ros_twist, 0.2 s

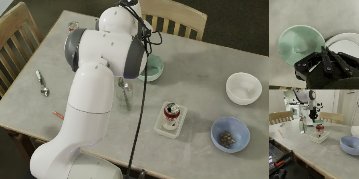R 667 64 67, 0 -7 -100, -1 100 -7, 7. Camera -290 -264 1227, 56 19 -80, 32 -95 0

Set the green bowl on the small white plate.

twist: {linear: {x: 0.002, y: 0.000, z: 0.055}, angular: {x: 0.00, y: 0.00, z: 0.00}}
gripper: {position: 0.000}
